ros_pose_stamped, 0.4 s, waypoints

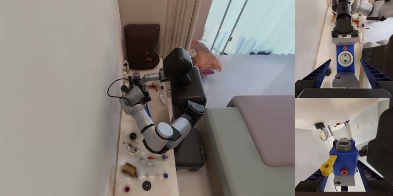R 278 -24 159, -23 97 0, -94 -22 26, 76. L 288 33 242, -11 -53 -84, -94 -21 26, 103. Camera 231 654 1118, 1 -61 -79, -100 -1 0
right_pose: {position: {x: 0.2780, y: -0.0236, z: 0.1592}, orientation: {x: -0.493, y: 0.509, z: 0.605, w: 0.364}}
right_gripper: {position: 0.0761}
left_pose: {position: {x: 0.2875, y: 0.0328, z: 0.2420}, orientation: {x: 0.769, y: -0.573, z: 0.117, w: 0.256}}
left_gripper: {position: 0.1028}

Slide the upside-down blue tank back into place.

right_pose: {position: {x: 0.2779, y: -0.0237, z: 0.1593}, orientation: {x: -0.493, y: 0.508, z: 0.605, w: 0.365}}
right_gripper: {position: 0.0347}
left_pose: {position: {x: 0.2844, y: 0.0155, z: 0.2175}, orientation: {x: 0.770, y: -0.571, z: 0.124, w: 0.257}}
left_gripper: {position: 0.0906}
